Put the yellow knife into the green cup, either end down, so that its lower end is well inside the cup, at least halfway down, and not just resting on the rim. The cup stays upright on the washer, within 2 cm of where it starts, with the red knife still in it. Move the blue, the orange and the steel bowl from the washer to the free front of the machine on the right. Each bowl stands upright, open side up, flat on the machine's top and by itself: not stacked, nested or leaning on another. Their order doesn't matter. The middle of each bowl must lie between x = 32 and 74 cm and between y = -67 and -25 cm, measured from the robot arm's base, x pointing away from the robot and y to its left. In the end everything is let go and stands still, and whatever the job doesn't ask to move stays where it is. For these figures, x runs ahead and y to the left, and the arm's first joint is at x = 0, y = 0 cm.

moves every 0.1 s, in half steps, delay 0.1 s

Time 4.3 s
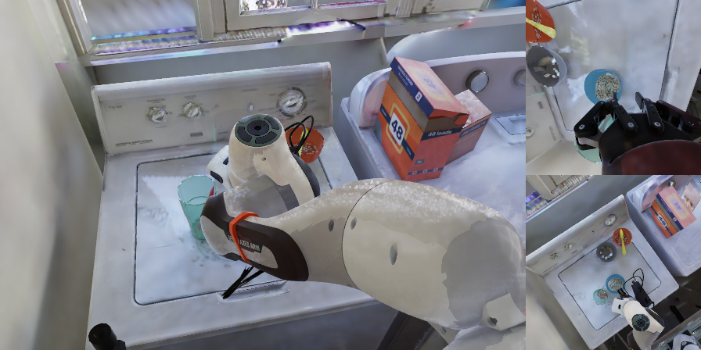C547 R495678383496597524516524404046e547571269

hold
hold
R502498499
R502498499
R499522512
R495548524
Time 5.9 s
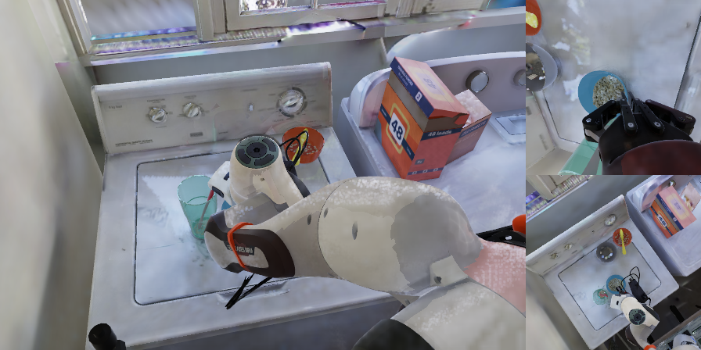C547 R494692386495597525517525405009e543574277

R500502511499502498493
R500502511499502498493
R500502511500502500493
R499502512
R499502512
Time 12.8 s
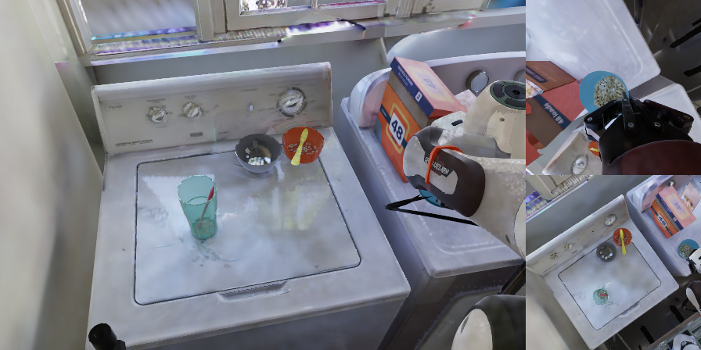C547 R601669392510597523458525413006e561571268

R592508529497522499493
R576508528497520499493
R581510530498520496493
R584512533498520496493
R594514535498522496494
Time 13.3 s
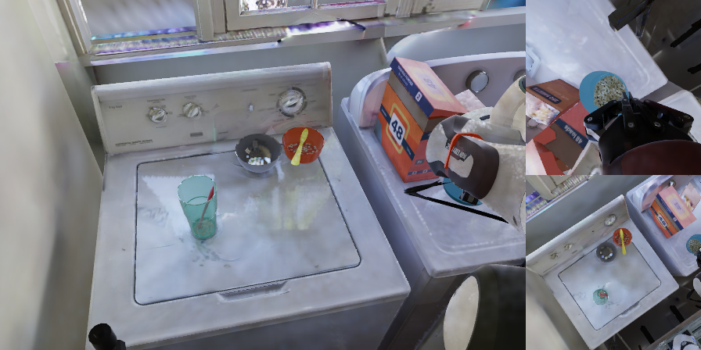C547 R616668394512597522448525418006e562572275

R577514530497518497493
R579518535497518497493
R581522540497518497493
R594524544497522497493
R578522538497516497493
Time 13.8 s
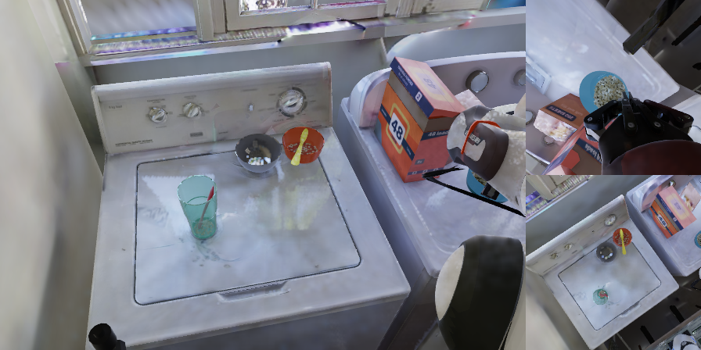C547 R629669397514597521440525424006e564575282

R580528543497516497493
R582530547498516496493
R591534552498516496493
R576530543497512497493
R579534546496510495494
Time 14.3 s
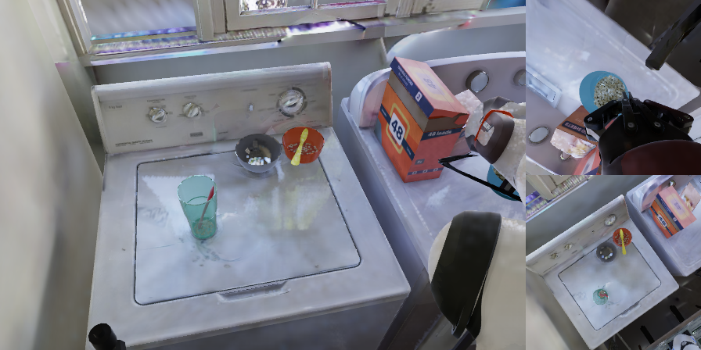C547 R644672402516597519431525432006e567581293

R581536549497510497493
R590540554497510497494
R574536548497508497493
R577542549497506497494
R576544552498506496494
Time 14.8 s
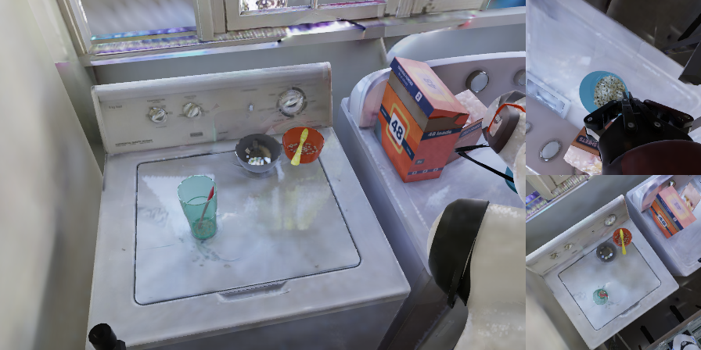C547 R655675406517597517428524435006e572588302

R573544551
R564550546
R551556541497504499494
R534548533
R521548528
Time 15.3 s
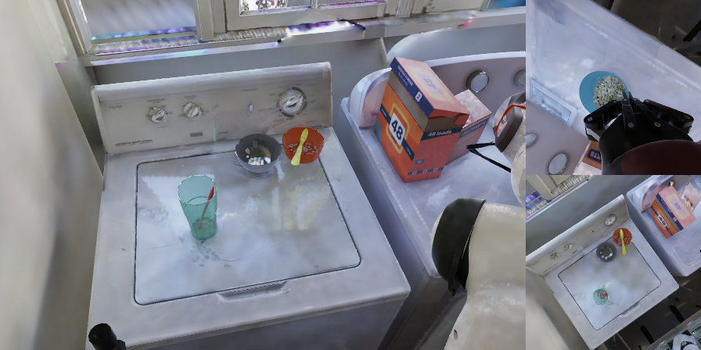C547 R666681411519597516426525437006e577596310

R512546523
R506546519
R505544515
R506542515
R507540516
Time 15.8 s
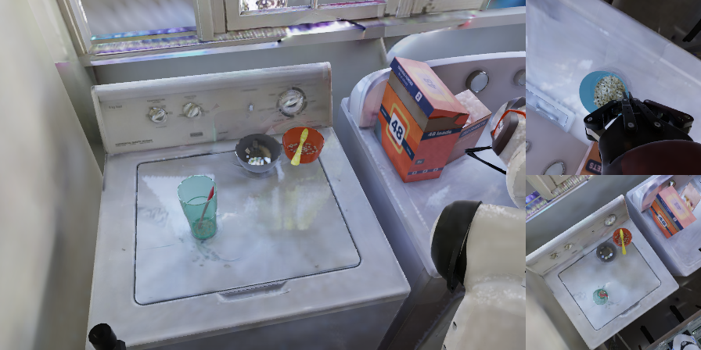C547 R667686412518597515426523437006e579600313

R509540516
R510540517
R510534517
R510530517
R509524516
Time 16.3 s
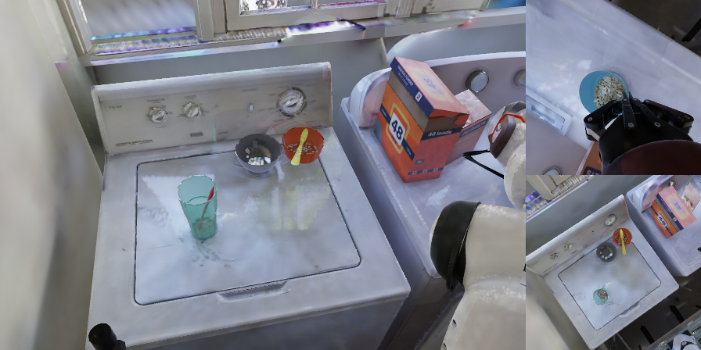C547 R667689412517597514426522437006e579601313

R507522516
R507520516
R507520516
R507520516
R509520516
R509520516
R508520512
R508516512
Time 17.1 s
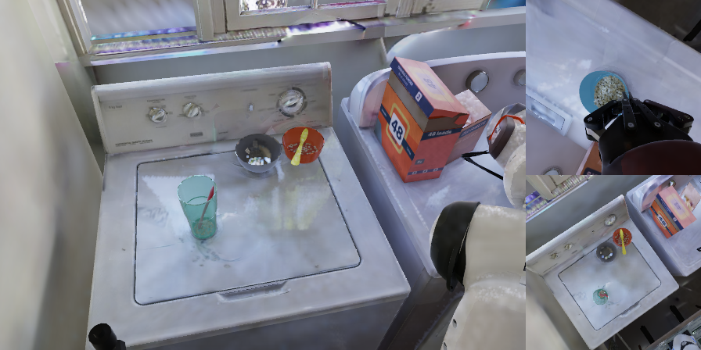C547 R667690413518597515426523437006e580602314

R507514510
R505514511
R507514510
R505514511
R507514510
R507514510
R507514510
R507514510
R507514510
R506512508
R505508507
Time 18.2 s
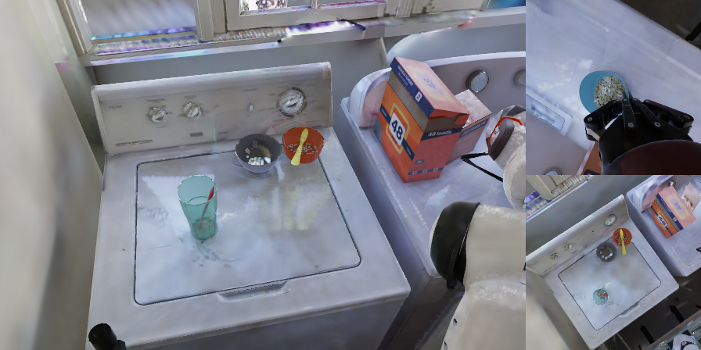C547 R668691414518597516426524437006e580602314

R502504504
hold
hold
hold
hold
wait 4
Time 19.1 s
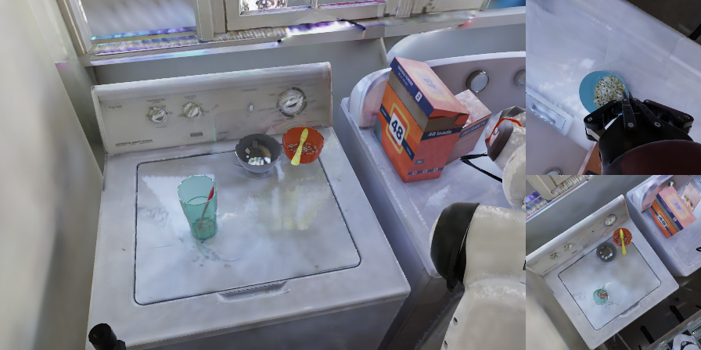C547 R668692414519597516426525437006e580603314

hold
hold
R499502498500500500526
R499502498500500500526
R499502498500500500525
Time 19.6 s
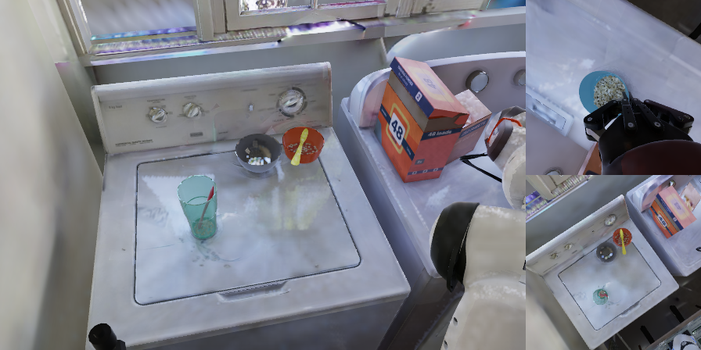C547 R668692415519597516426525437017e580603314

R501498497500500500515
R504494498500500500505
R504492498
R502492499
R502492499
R500492500
R500494500
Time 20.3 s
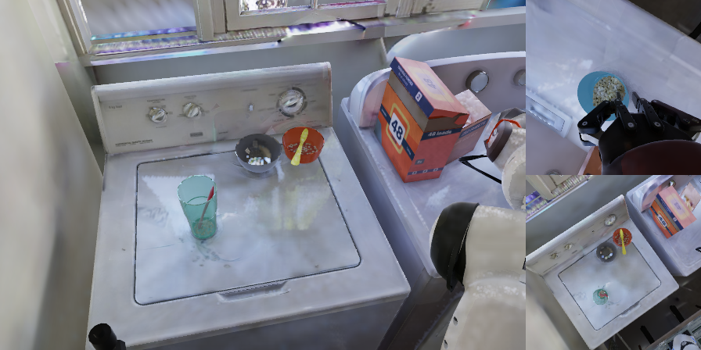C547 R668693415519597516426524438031e580603315

R499494498
R498496496
R491460491499500498514
R484422483499498498514
R473410479499496498512
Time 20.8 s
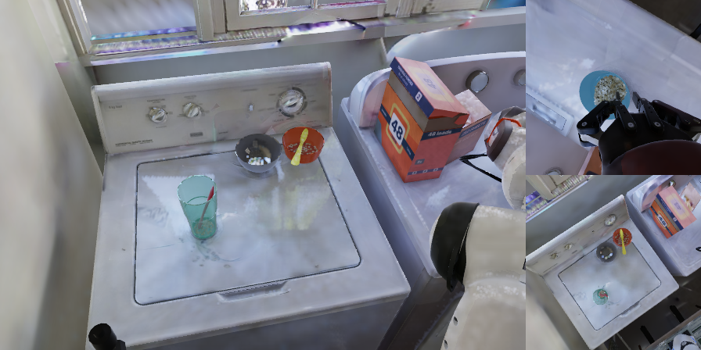C547 R668691415519597516426525438039e580603314

R462412473
R436428469496492500500
R417446465495490498500
R416466463493490499500
R408470460494486496500
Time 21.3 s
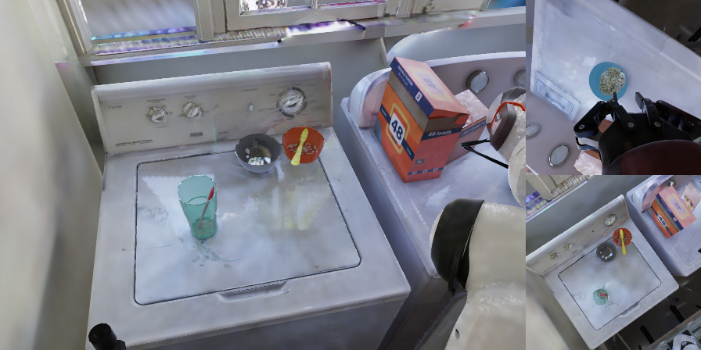C547 R662677416521596518430528434046e577596309

R407470458495482493500
R403466458497480493500
R423474460498484495500
R421474461499478492500
R419476460498472490500
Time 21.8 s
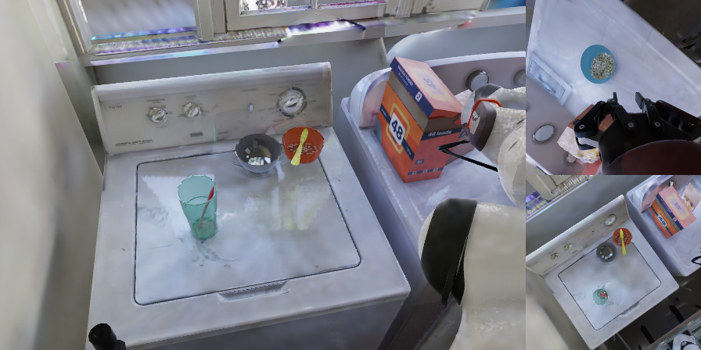C547 R646671414522596519439528426046e569587302

R418478462497470488500
R406476465497462488500
R400476466498456486500
R418482468500462489500
R414486468498460490500
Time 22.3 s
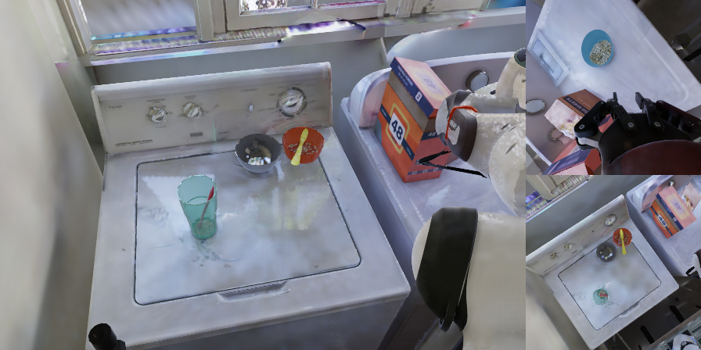C547 R631666414527594522458532415046e564581294

R412486469497456488500
R430490470498464490500
R420490472497460488500
R414488473498456486500
R430492474498464490500
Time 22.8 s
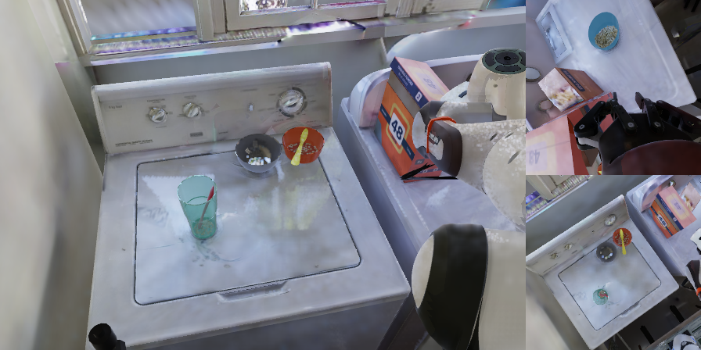C547 R620663413529592526477533408046e561577287

R419492475498462490500
R417492476497458488500
R429494477497462488500
R418494477497462488500
R414494479497460488500
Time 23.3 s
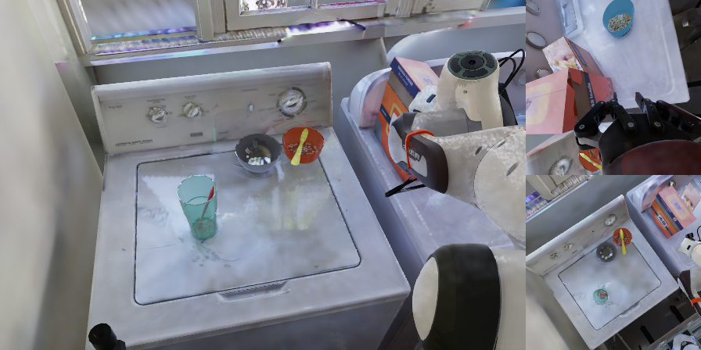C547 R606661413530590530500532405046e559574281

R421496480498462490500
R415496481497460488500
R413498482496458486500
R420498483497462488500
R415500485497460488500
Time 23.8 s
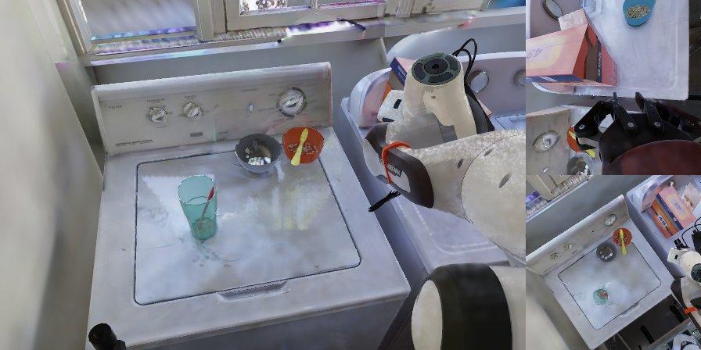C547 R591659415530589535523529407046e557573277

R413502486496458486500
R425504485495464489500
R420506487495460489500
R417506491496456486500
R434506490497462488500
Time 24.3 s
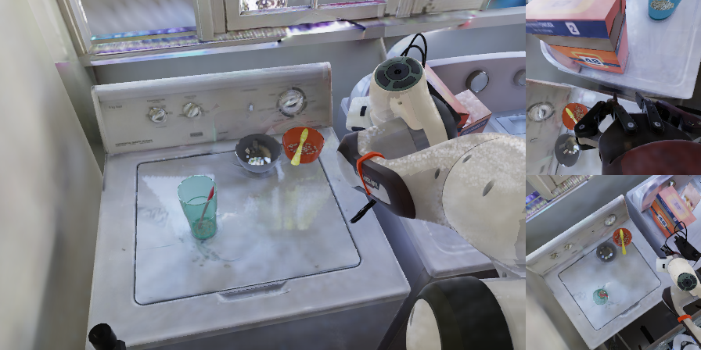C547 R575659416528587540545525414046e555572276

R429508492496460486500
R425510494495458485500
R439508492495464489500
R433514497494462487500
R429518503494458485500
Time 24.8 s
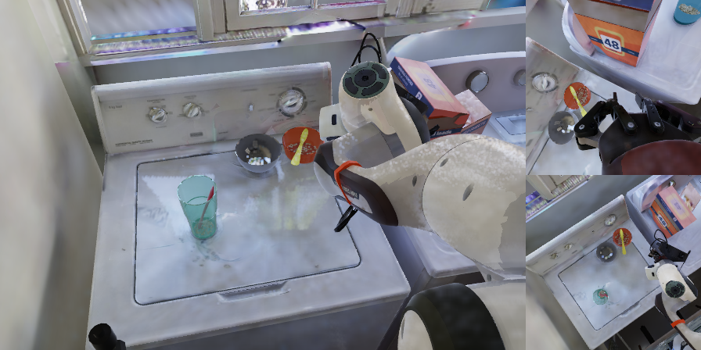C547 R561659418526586544565519426046e553572276

R444518503495464489500
R436524509496462486500
R431528517496460486500
R437528517496464486500
R432530524494466487500
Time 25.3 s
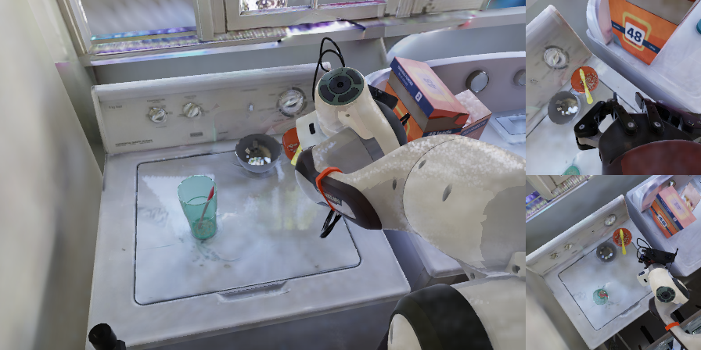C547 R548661420522585548581512442046e551573278

R428530530496466486500
R424532536496464486500
R419536540497468488500
R420538542497472488500
R425536542498476490500
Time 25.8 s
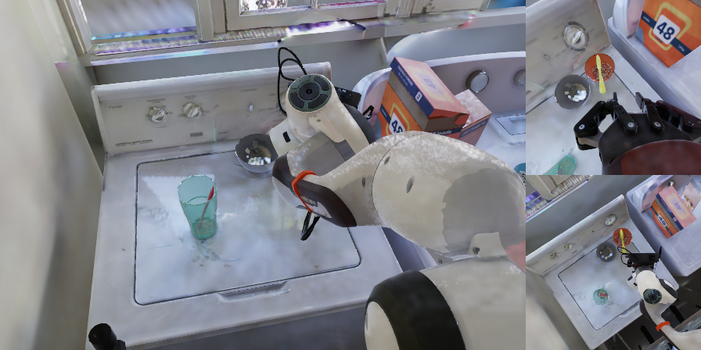C547 R534666425518585550591505458046e548575283

R441530535499480492500
R453530532499484494500
R465528529499488494500
R474526525498490495500
R484528523498492496500
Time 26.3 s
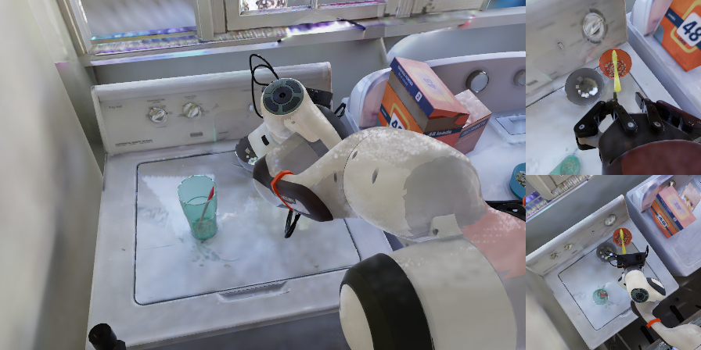C547 R523670430516585550594502466046e544579290

R494528520498492496500
R499526518498492496500
R503526516500492496500
R505524515500494496500
R506524515501494497500
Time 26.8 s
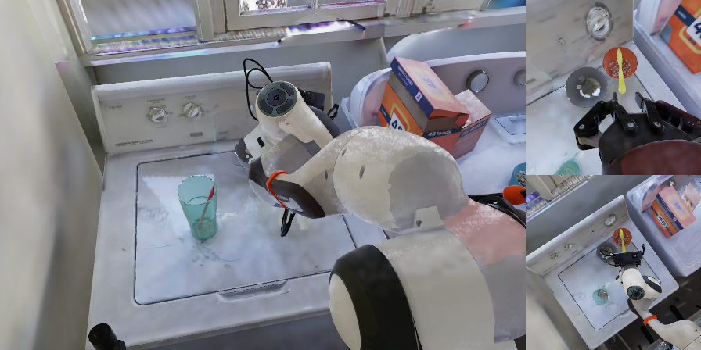C547 R521675433516585550595501468046e543581294

R508522514501494497500
R509516511501494497500
R510512509500494496500
R509508505
R508506503
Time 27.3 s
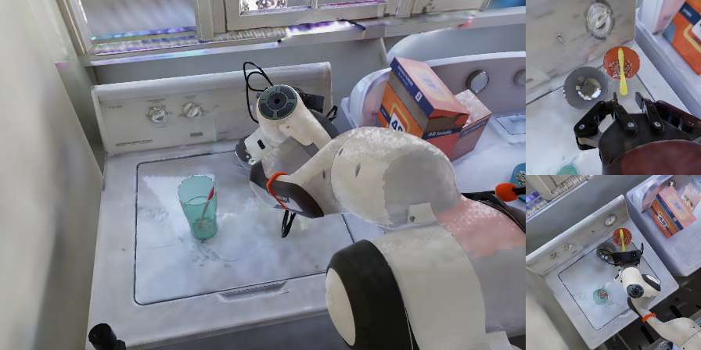C547 R521677434515585551595501469046e542582296

R508506503
R508506503
R508506503
R507506501
R507506501
R507506501
R507506501
R505504502
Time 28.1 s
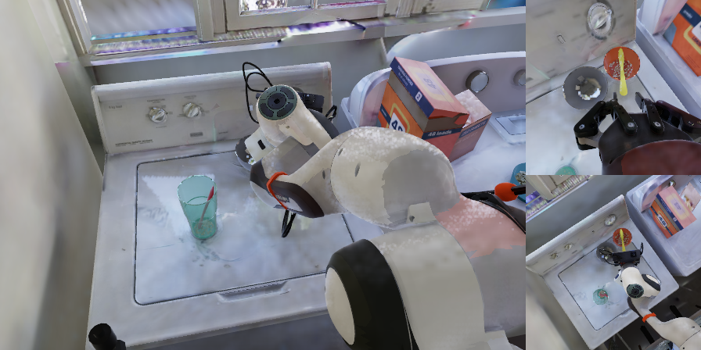C547 R521677435516585551595500470046e542582296

R504504500
hold
hold
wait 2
R503522512
R508544523
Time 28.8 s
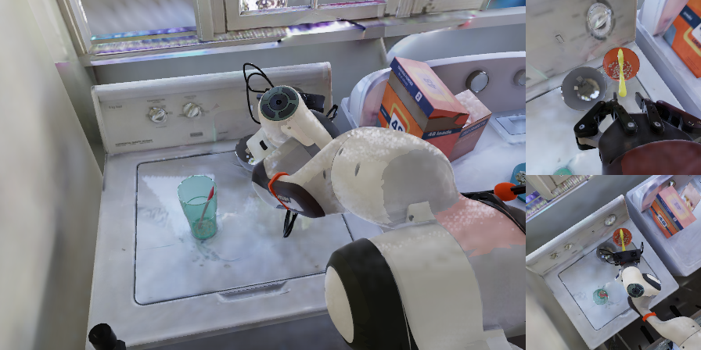C547 R522677435516585551596500471046e542583297

R511562535
R512568543
R509556540
R506540534
R502520525501502502460
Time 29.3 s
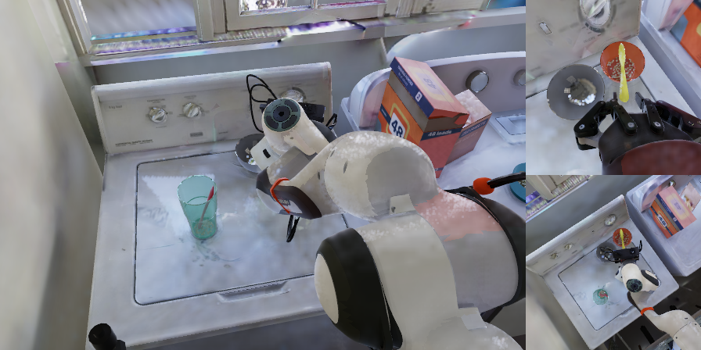C547 R524688439516585551596499472046e541587303

R504504518501502502460
R503496512501502502460
R501496508501502502467
R502498504501502502477
R502500504499502503478
